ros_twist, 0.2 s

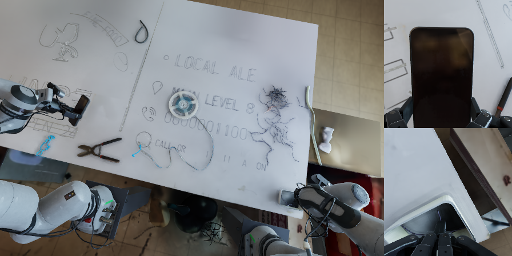R 223 -556 35, -19 10 -98, -50 -86 1, 3. L 400 659 81, 8 -43 -90, -39 -84 37, 82. Camera 210 -17 1076, 24 6 -97, 23 -97 0

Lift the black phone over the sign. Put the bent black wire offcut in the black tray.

right_twist: {linear: {x: -0.003, y: 0.001, z: -0.023}, angular: {x: 0.00, y: 0.00, z: 0.00}}
right_gripper: {position: 0.000}
left_twist: {linear: {x: 0.001, y: -0.142, z: 0.022}, angular: {x: -0.23, y: -0.06, z: -0.04}}
left_gripper: {position: 0.041}
